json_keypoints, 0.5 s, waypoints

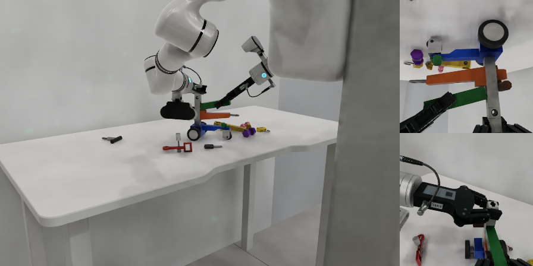R 348 -25 116, 67 41 -62, 53 -85 1, 18. L 410 13 155, 51 -82 -26, 85 53 0, 18. Camera -465 763 318, 73 -63 -26, -65 -76 0
{"right": {"points": [267.6, -74.2, 190.8, 337.7, -8.7, 116.2, 357.7, -40.8, 116.4]}, "left": {"points": [348.6, 111.4, 185.9, 425.9, 23.0, 154.6, 393.7, 3.0, 154.6]}}

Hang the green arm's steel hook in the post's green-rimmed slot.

{"right": {"points": [259.4, -78.7, 166.9, 342.9, -15.7, 107.3, 353.5, -32.7, 107.5]}, "left": {"points": [348.5, 111.2, 185.9, 418.2, 18.1, 154.7, 401.2, 7.5, 154.7]}}
